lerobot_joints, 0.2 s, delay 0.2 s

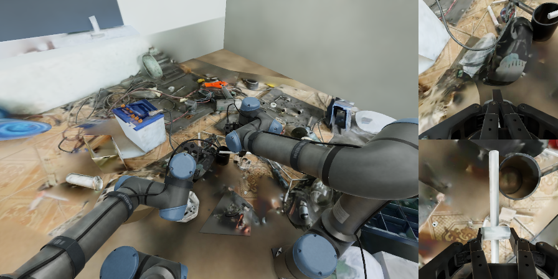R joints -58 -97 -112 -62 90 -54, 492 -161 135, 0 0 -100, 100 -10 0, 42. L joints -107 -68 -142 -30 103 7, 360 119 192, 54 6 -84, -28 -93 -25, 0. Camera -119 43 894, 68 -4 -73, -5 -100 1
{"right_j1.pos": -58.4, "right_j2.pos": -97.0, "right_j3.pos": -111.5, "right_j4.pos": -61.6, "right_j5.pos": 90.1, "right_j6.pos": -53.7, "right_grip.pos": 48, "left_j1.pos": -106.7, "left_j2.pos": -68.3, "left_j3.pos": -141.6, "left_j4.pos": -29.5, "left_j5.pos": 102.8, "left_j6.pos": 6.9, "left_grip.pos": 0}

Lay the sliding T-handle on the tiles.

{"right_j1.pos": -51.4, "right_j2.pos": -93.2, "right_j3.pos": -129.4, "right_j4.pos": -47.6, "right_j5.pos": 89.9, "right_j6.pos": -39.5, "right_grip.pos": 2, "left_j1.pos": -106.7, "left_j2.pos": -68.3, "left_j3.pos": -141.6, "left_j4.pos": -29.5, "left_j5.pos": 102.8, "left_j6.pos": 6.9, "left_grip.pos": 0}
